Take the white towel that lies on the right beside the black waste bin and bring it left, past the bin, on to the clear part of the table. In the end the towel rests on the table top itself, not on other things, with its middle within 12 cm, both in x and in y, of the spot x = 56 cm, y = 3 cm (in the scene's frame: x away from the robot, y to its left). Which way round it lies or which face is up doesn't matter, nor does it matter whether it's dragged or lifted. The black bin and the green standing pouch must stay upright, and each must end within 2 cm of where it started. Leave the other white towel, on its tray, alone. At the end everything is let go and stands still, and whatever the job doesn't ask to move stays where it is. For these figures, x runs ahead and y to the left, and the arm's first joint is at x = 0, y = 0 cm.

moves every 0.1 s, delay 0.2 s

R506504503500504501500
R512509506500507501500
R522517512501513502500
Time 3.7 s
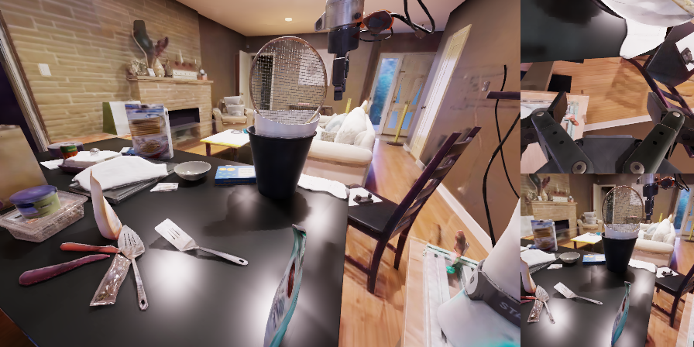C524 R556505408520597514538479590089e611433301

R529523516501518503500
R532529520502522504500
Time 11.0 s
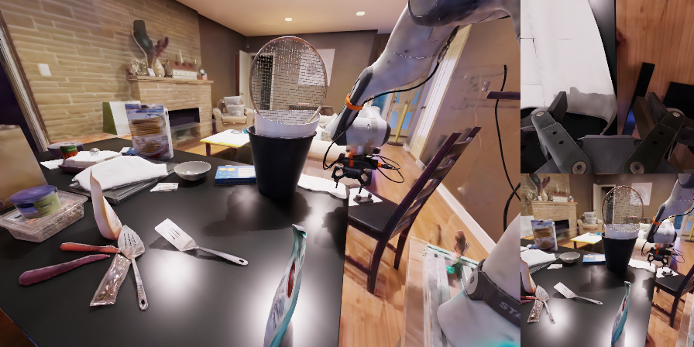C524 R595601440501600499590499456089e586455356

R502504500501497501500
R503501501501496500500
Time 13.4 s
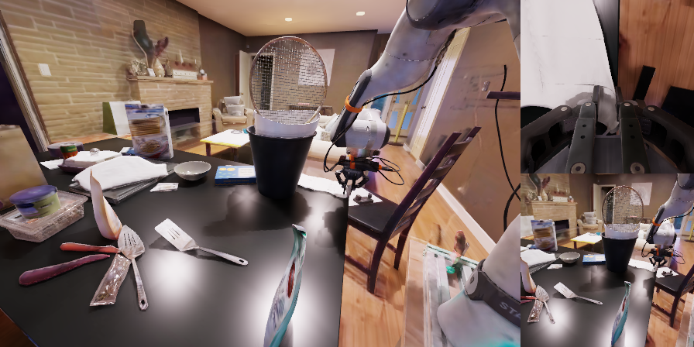C524 R596602440500600500591500459020e586456357

R500501497
R500501497
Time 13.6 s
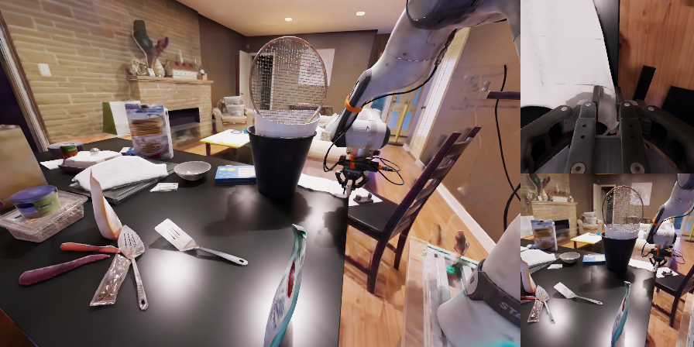C524 R596602440500600500591500459020e586456356

R500501497
R500501497
R500493497
R500485497
R500469497
R500454497
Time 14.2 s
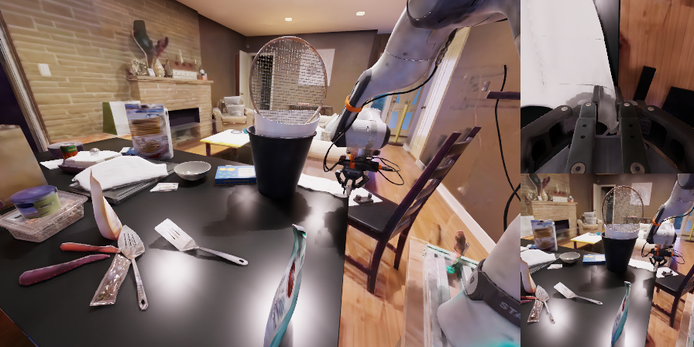C524 R596602440500600501591501459019e586456356

R499434496
R498419495498502500490
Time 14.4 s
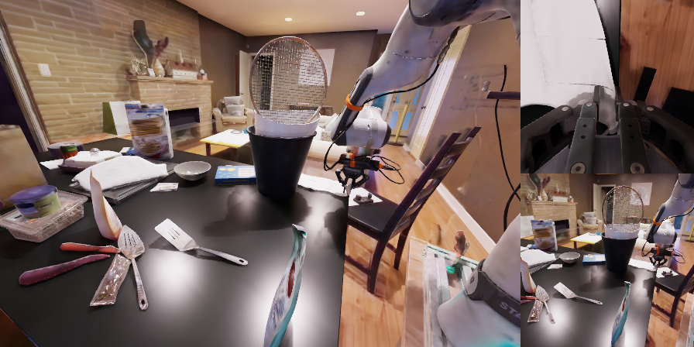C524 R596600441500600502591501460019e586454355

R497409492498503500490
R498430490497503500490
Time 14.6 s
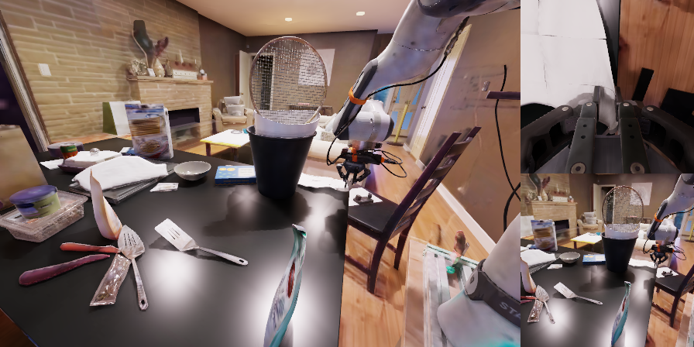C524 R596592442500600502592501461019e587451351

R499431489497503500490
R502431487497503499490
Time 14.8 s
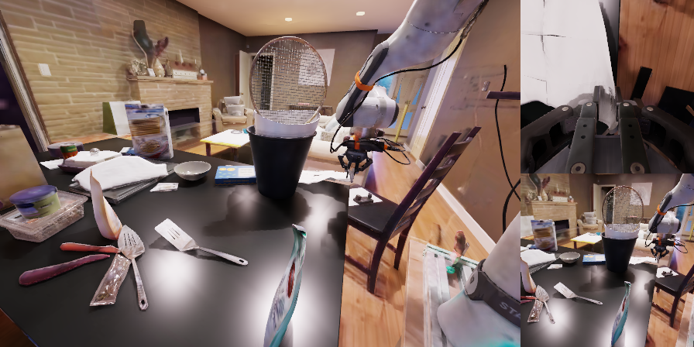C524 R595581442500600502592501461019e590447345

R504424488498503499490
R503415485498503499490
